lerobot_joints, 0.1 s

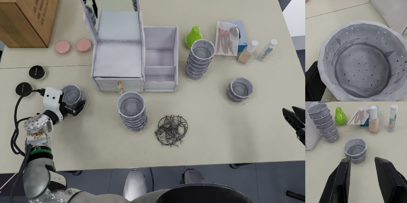R joints 10 -52 -49 -19 59 59 34, 267 -295 172, 87 32 -38, 27 -94 -19, 29. L joints -22 67 -23 46 -55 0 -44, 334 348 28, 81 -29 -51, -32 -95 2, 76. Camera 70 62 694, 37 2 -93, 5 -100 0
{"right_j1.pos": 9.5, "right_j2.pos": -51.8, "right_j3.pos": -49.0, "right_j4.pos": -19.3, "right_j5.pos": 59.1, "right_j6.pos": 59.3, "right_j7.pos": 34.3, "right_grip.pos": 36, "left_j1.pos": -22.4, "left_j2.pos": 67.0, "left_j3.pos": -23.4, "left_j4.pos": 46.3, "left_j5.pos": -55.2, "left_j6.pos": 0.0, "left_j7.pos": -44.0, "left_grip.pos": 96}

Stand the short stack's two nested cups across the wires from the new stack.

{"right_j1.pos": 9.5, "right_j2.pos": -51.8, "right_j3.pos": -49.0, "right_j4.pos": -19.3, "right_j5.pos": 59.1, "right_j6.pos": 59.3, "right_j7.pos": 34.3, "right_grip.pos": 38, "left_j1.pos": -21.1, "left_j2.pos": 69.1, "left_j3.pos": -22.5, "left_j4.pos": 43.0, "left_j5.pos": -56.4, "left_j6.pos": 1.8, "left_j7.pos": -43.0, "left_grip.pos": 45}
